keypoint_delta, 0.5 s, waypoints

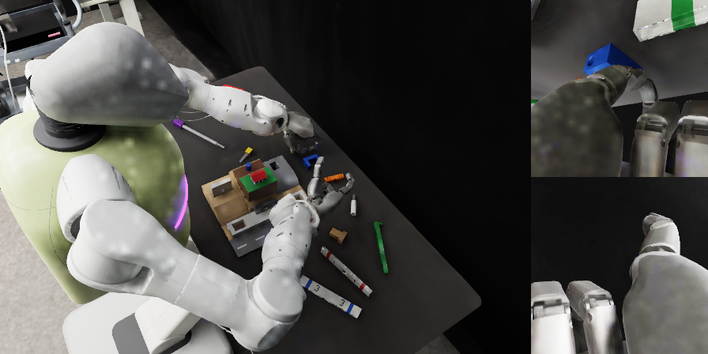R 186 857 674, 12 -10 99, -77 -64 3, 95, tips -55 -39 202, -54 -149 200, -20 -74 103, 1 -77 96, 20 -84 87. L 154 995 864, 31 94 -11, 84 -21 50, 0, tips -37 89 190, -37 95 190, -20 74 102, 0 76 96, 18 82 86. Camera 1023, 0 80 60, 100 0 0

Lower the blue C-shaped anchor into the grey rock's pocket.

L501508501502499500494501496
